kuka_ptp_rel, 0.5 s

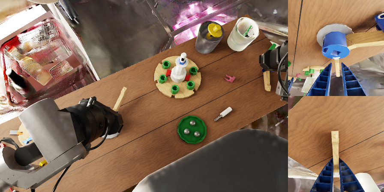R joints 38 -93 -27 -116 103 -62 -39, 282 -498 171, 18 -12 -98, 53 85 0, 10. L joints -66 54 -58 -124 -118 -67 62, 366 2 207, 30 -42 -86, 82 57 0, 22. Camera 131 19 878, 32 -16 -93, -45 -89 0

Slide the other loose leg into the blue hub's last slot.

R: PTP_REL {A1 0.74, A2 1.27, A3 -4.04, A4 -0.61, A5 -1.37, A6 -2.87, A7 -0.92}
R: GRIP(0.0)
L: GRIP(22.3)
